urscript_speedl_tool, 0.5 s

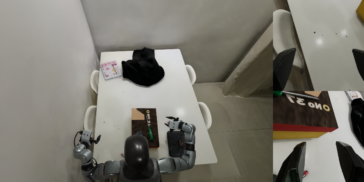R 219 1006 404, -70 50 51, 21 -54 82, 40. L -276 1000 306, 26 56 78, 95 -3 -30, 82. Camera 1164, 0 84 54, 100 -1 0

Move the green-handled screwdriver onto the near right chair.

speedl(in_tool([0.033, -0.002, 0.044, 0.33, -0.04, -0.64]), a=5) # right
rq_move(131) # right
speedl(in_tool([0.000, 0.000, 0.000, 0.00, 0.00, 0.00]), a=5) # left
rq_move(0) # left
